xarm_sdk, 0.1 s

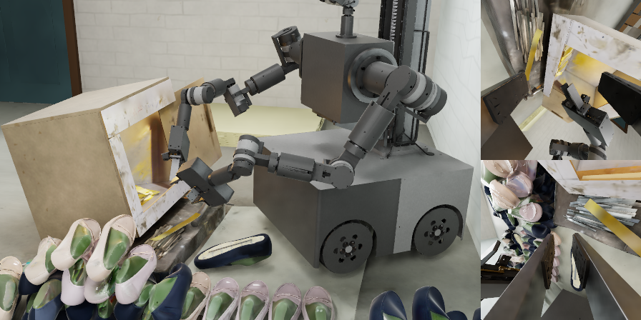R 569 -79 216, 32 54 -78, -30 -72 -62, 19. L 567 51 224, 34 -80 -49, 66 -17 73, 85. Camera 960 1612 909, -33 -88 -34, -94 35 0
right.set_servo_cartesian([569.1, -78.7, 215.8, -141.2, -3.8, -25.7])
right.set_gripper_position(191)
left.set_servo_cartesian([567.4, 51.2, 223.8, 123.8, 28.2, 40.3])
left.set_gripper_position(840)

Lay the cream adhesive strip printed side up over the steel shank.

right.set_servo_cartesian([569.0, -78.7, 215.6, -141.3, -3.8, -25.7])
right.set_gripper_position(159)
left.set_gripper_position(850)
